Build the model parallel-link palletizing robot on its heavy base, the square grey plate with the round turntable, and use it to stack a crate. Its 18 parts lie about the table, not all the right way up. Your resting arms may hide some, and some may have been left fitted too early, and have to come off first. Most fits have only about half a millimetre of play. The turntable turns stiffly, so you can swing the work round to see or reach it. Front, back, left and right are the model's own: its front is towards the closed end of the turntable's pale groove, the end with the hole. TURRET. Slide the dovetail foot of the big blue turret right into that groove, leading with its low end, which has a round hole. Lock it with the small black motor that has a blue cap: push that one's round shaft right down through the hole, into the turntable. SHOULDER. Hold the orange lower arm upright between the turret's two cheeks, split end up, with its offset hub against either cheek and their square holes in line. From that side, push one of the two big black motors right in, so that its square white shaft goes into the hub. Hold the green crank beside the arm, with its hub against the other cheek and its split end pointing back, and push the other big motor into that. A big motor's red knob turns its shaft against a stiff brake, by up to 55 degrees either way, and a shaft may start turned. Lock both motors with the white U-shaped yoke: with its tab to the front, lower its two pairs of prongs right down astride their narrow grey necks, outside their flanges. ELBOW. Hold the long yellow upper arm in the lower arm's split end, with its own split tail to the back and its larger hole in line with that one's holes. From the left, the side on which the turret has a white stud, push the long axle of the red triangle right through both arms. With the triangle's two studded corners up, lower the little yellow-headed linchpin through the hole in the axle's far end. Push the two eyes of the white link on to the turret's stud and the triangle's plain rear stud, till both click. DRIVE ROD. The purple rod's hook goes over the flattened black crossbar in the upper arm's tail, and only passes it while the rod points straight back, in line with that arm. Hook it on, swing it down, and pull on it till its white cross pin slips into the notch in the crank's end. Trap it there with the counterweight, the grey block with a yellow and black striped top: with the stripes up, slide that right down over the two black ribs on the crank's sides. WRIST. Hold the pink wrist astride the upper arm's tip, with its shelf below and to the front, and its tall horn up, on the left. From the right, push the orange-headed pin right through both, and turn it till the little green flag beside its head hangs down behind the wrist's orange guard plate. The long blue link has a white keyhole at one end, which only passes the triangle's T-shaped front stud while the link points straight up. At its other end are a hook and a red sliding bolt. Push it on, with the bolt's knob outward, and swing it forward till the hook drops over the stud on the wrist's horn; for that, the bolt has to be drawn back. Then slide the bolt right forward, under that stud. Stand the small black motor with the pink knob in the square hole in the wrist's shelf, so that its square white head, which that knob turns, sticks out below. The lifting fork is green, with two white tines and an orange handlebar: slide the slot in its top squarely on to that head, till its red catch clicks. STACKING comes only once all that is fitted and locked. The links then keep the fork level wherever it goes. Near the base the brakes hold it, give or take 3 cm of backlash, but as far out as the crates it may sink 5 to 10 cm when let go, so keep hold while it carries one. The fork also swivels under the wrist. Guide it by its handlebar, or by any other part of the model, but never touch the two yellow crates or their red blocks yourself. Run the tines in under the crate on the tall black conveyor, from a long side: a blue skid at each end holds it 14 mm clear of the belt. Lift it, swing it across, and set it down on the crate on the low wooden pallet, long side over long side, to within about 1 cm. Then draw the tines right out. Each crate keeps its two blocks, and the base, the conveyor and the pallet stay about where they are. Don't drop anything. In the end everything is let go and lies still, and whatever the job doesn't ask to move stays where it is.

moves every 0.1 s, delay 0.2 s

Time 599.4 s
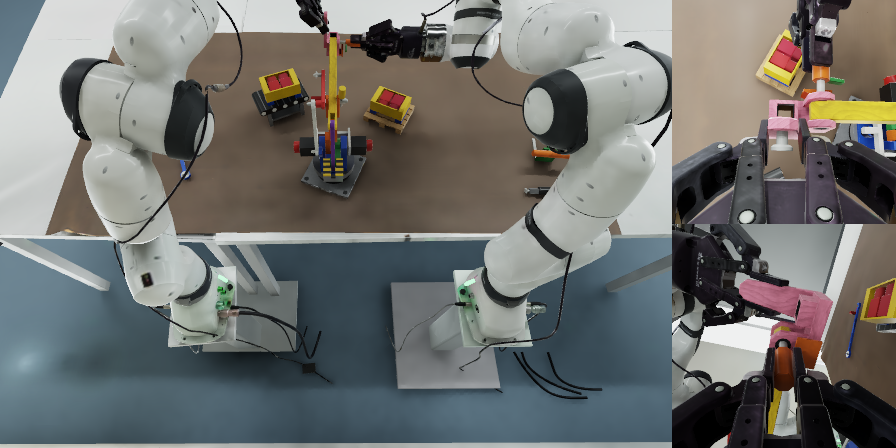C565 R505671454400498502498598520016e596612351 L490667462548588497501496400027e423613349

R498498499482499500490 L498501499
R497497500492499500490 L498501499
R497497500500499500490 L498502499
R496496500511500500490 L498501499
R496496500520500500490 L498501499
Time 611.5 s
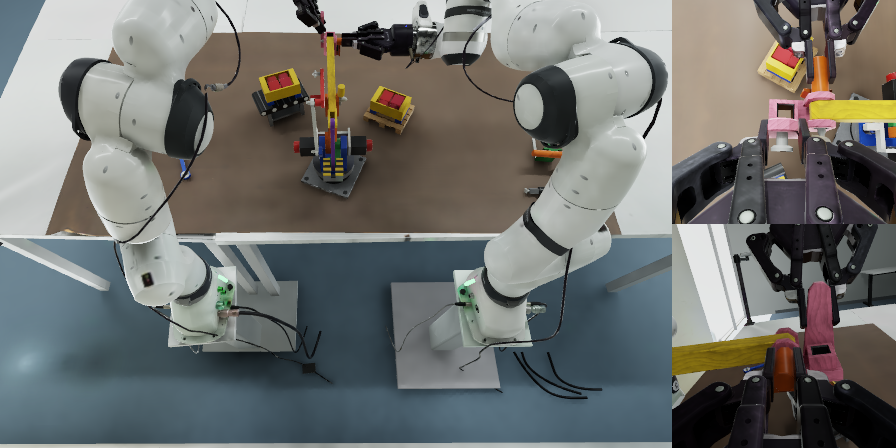C565 R499670455400495496496511599016e594614356 L488668463548588497503496400027e423613349

R505500495504500498490 L507499495
R505500495 L507499495
R505500495 L507499495
R505500495 L507499495
R505500495 L507499495
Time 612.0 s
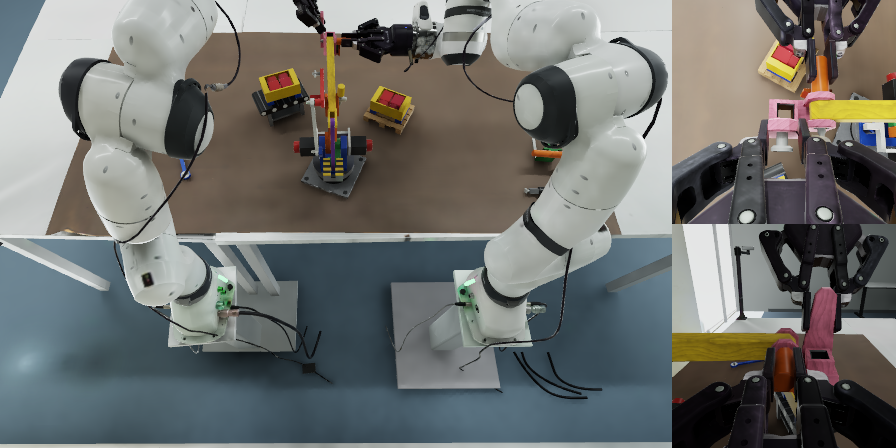C565 R499670455400496496496500600016e594614356 L488668464548588497503496400027e423613349

R505500495 L507499495
R503500496 L504499496
R501500496 L502500497
R500500500500500500490 L500500500500500500490
hold
R501500500 L500499500
R502500500 L499498499
R502500500 L499498499
R502500500 L499497498
R502501500 L498496498
R502501500 L498495498
R502501500 L498494498
R502501500 L497493497
R502501500 L497492497
R502501500 L496492497
R502501500 L496491496
R502501500 L496490496
R502501500 L496490496
R500500500 L500500500
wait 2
L500499500
L499498500
L499497499
L499495499
L498494499
L498493498
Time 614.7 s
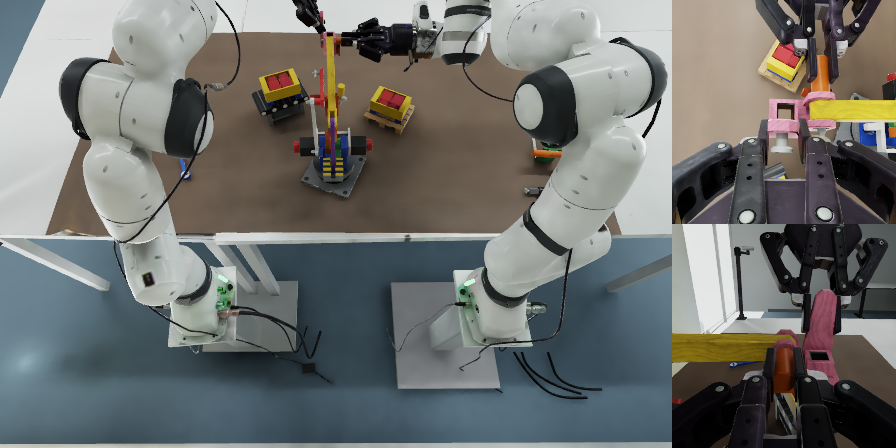C565 R499670455400495496496500600016e594614356 L488668464548588497503495400027e423613349

L497492498
L497492497
L497491497
L496490496
L496489496
R500500500500500500528 L496490496
R500500499500500500528 L496490496
R500500499500500500528 L496490496
R501503501500501499518 L496490496
R504505502500501499505 L495490496
